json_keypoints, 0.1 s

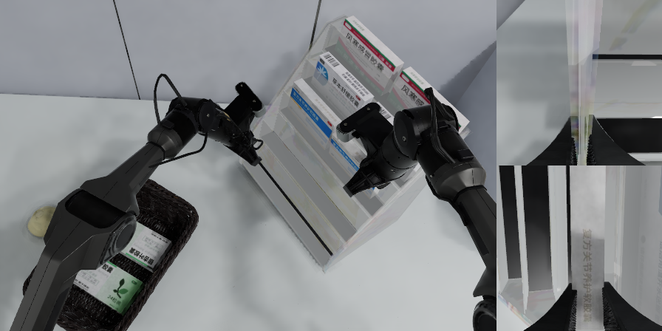R 366 -254 216, 24 -2 -97, 56 -81 16, 17. L 520 -42 77, 30 -49 -82, -83 -56 2, 4. Camera -20 -7 897, 50 -3 -86, 1 -100 4
{"right": {"points": [336.9, -251.4, 332.5, 355.1, -238.9, 213.1, 376.2, -269.2, 219.0]}, "left": {"points": [483.3, 16.6, 175.7, 509.6, -48.7, 77.7, 529.8, -35.2, 77.2]}}

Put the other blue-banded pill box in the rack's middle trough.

{"right": {"points": [335.4, -252.8, 331.1, 347.2, -234.9, 210.1, 376.9, -277.4, 218.1]}, "left": {"points": [482.4, 16.1, 177.5, 510.5, -48.4, 79.7, 527.1, -37.3, 79.2]}}
